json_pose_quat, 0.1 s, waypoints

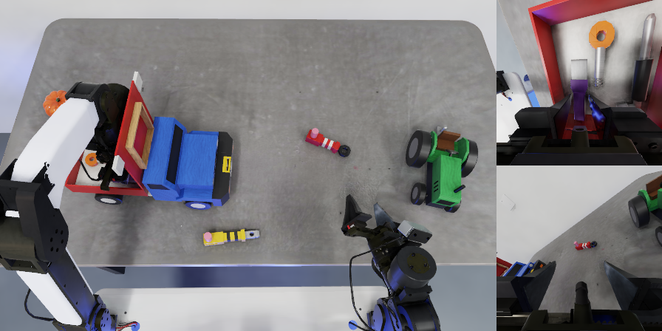R 235 -260 117, 95 17 -27, -3 -80 -59, 88. L 320 265 87, -18 4 -98, 97 -16 -18, 33. Camera 9 -5 835, 41 -1 -91, -1 -100 1
{"right": {"position": [0.235, -0.260, 0.117], "rotation": [0.247, -0.774, 0.193, -0.550], "gripper": 0.088}, "left": {"position": [0.320, 0.265, 0.087], "rotation": [0.072, -0.761, -0.642, 0.057], "gripper": 0.033}}

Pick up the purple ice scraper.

{"left": {"position": [0.322, 0.267, 0.086], "rotation": [0.070, -0.760, -0.645, 0.051], "gripper": 0.000}}
